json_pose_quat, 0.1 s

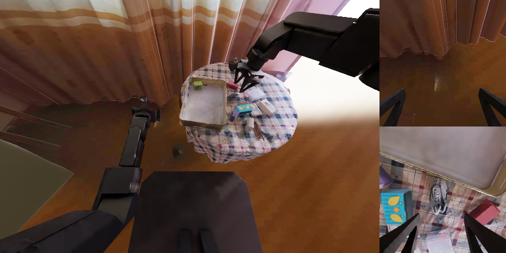R 628 -203 85, -3 20 -98, 98 20 1, 59. L 616 265 -82, 86 8 -51, 1 -99 -14, 99. Base. Camera 219 28 418, 50 0 -87, 0 -100 0
{"right": {"position": [0.628, -0.203, 0.085], "rotation": [0.076, -0.631, -0.769, -0.066], "gripper": 0.059}, "left": {"position": [0.616, 0.265, -0.082], "rotation": [0.064, -0.868, 0.028, -0.492], "gripper": 0.099}, "base": [0.000, 0.000, 0.000]}

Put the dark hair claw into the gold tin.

{"right": {"position": [0.626, -0.191, 0.082], "rotation": [0.078, -0.639, -0.761, -0.075], "gripper": 0.061}, "left": {"rotation": [0.064, -0.868, 0.028, -0.491]}, "base": [0.000, 0.000, -0.001]}
